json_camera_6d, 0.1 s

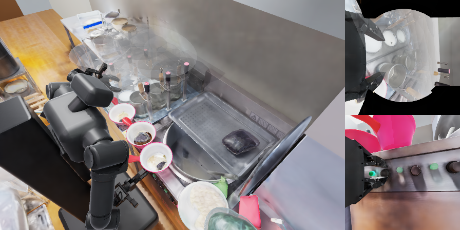R -161 355 1236, 72 -53 46, -6 60 80, 36. L -368 -213 1421, 79 20 58, 27 74 -62, 108. Camera 1078, 0 -66 -76
{"right": {"position": [-0.161, 0.355, 1.236], "rotation": [0.693, 0.601, -0.400, -0.063, 0.602, 0.796], "gripper": 0.036}, "left": {"position": [-0.368, -0.213, 1.421], "rotation": [0.558, -0.645, -0.523, 0.270, 0.736, -0.620], "gripper": 0.108}}

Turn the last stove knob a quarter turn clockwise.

{"right": {"position": [-0.159, 0.353, 1.236], "rotation": [0.667, 0.698, -0.259, -0.164, 0.477, 0.863], "gripper": 0.020}, "left": {"position": [-0.368, -0.213, 1.421], "rotation": [0.558, -0.645, -0.523, 0.270, 0.736, -0.620], "gripper": 0.108}}
